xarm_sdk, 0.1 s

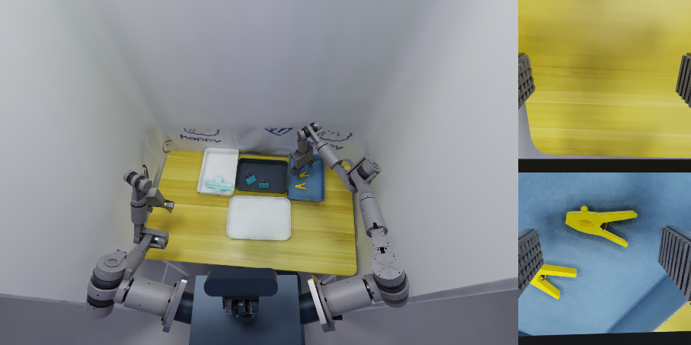R 608 -258 58, 3 -16 -99, 56 -81 15, 71. L 376 422 117, -2 -2 -100, -4 -100 2, 81. Camera -81 -48 1289, 49 2 -87, 0 -100 -2
right.set_servo_cartesian([607.9, -257.8, 58.3, 171.6, 3.9, 34.3])
right.set_gripper_position(744)
left.set_servo_cartesian([375.5, 422.2, 116.7, 179.0, 0.9, -2.2])
left.set_gripper_position(850)

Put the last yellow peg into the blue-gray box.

right.set_servo_cartesian([609.9, -254.4, 103.3, 171.5, 3.2, 34.7])
right.set_gripper_position(830)
left.set_servo_cartesian([375.5, 422.3, 116.7, 179.0, 0.8, -2.2])
